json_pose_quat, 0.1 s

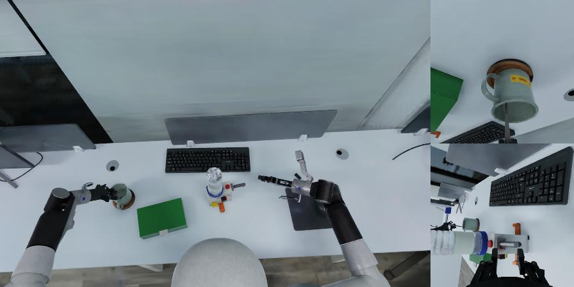R 482 -210 179, 43 80 -42, 11 -51 -85, 29. L 468 456 152, 41 -42 -81, 69 72 -3, 11. Camera 55 -5 1252, 50 0 -87, -4 -100 -2
{"right": {"position": [0.482, -0.210, 0.179], "rotation": [0.490, -0.841, 0.064, -0.219], "gripper": 0.029}, "left": {"position": [0.468, 0.456, 0.152], "rotation": [0.279, 0.351, 0.885, -0.125], "gripper": 0.011}}

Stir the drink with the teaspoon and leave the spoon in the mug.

{"right": {"rotation": [0.490, -0.842, 0.064, -0.219], "gripper": 0.030}, "left": {"position": [0.481, 0.448, 0.153], "rotation": [0.279, 0.354, 0.884, -0.126], "gripper": 0.000}}
